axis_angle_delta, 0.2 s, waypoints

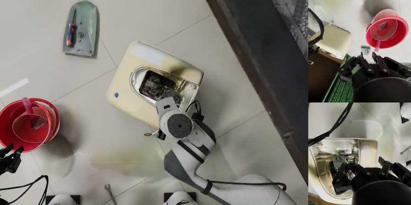R 458 -194 317, 0 0 -100, -91 42 0, 87. L 366 361 400, 54 -35 -76, 20 94 -29, 40. Camera 500 -78 1336, 3 -7 -100, 0 -100 7

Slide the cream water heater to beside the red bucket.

right position: -0.2 0.0 -1.0; rotation: -0.48 0.09 -0.87 0.2; gripper: 8.6
left gripper: 4.0
